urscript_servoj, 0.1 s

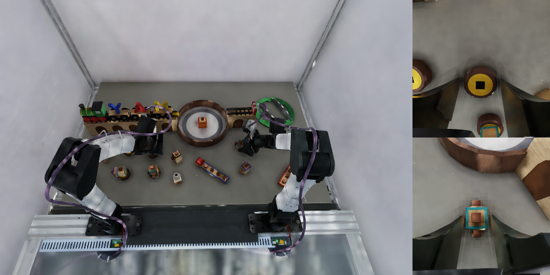R joints -5 99 42 0 -53 -53, 341 -214 24, 38 78 -50, 90 -43 1, 46. L joints -22 92 47 -17 -10 -19, 316 198 19, 49 -2 -87, -2 -100 1, 66. Camera -184 -23 902, 54 -2 -84, -2 -100 2
servoj([-0.0873, 1.7304, 0.7253, 0.0000, -0.9243, -0.9166]) # right
rq_move(116) # right
servoj([-0.3839, 1.6084, 0.8156, -0.3006, -0.1688, -0.3269]) # left
rq_move(57) # left

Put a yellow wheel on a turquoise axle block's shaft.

servoj([-0.0830, 1.7281, 0.7263, 0.0024, -0.9220, -0.9108]) # right
rq_move(141) # right
servoj([-0.3866, 1.6053, 0.8264, -0.3149, -0.1700, -0.3293]) # left
rq_move(81) # left
